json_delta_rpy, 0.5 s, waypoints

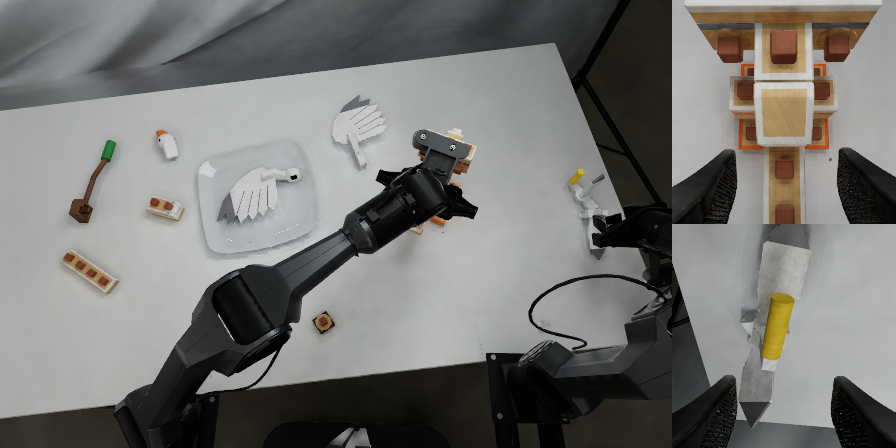R 249 -494 102, 60 6 -80, -15 99 -4, 51. L 322 -175 145, 43 -26 -86, -54 -84 -1, 52. Camera -20 -13 840, 40 1 -92, -11 -99 -6

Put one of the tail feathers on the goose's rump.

{"right": {"position": {"x": -3.8, "y": -6.3, "z": -15.6}, "rotation": {"roll": 2.7, "pitch": 1.1, "yaw": -10.7}, "grip": 0.52}}
